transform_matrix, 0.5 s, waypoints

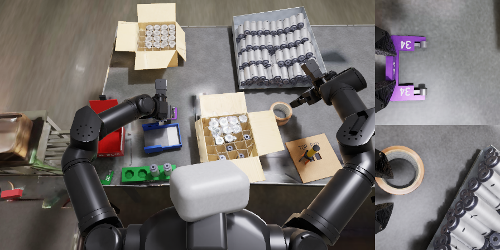R 615 -432 110, 30 22 -93, 57 -82 -1, 37. L 591 156 24, 38 1 -93, 1 -100 -1, 36. Camera -38 29 1153, 46 2 -89, 1 -100 -1
right matrix: 0.762 0.573 0.302 0.615 0.529 -0.820 0.219 -0.432 0.373 -0.007 -0.928 0.110; gripper: 0.037
left matrix: 0.927 0.008 0.376 0.591 0.006 -1.000 0.009 0.156 0.376 -0.006 -0.927 0.024; gripper: 0.036

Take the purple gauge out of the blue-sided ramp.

right matrix: 0.762 0.572 0.302 0.615 0.529 -0.820 0.218 -0.432 0.372 -0.007 -0.928 0.110; gripper: 0.038
left matrix: 0.926 0.009 0.378 0.591 0.006 -1.000 0.008 0.155 0.378 -0.006 -0.926 0.024; gripper: 0.050
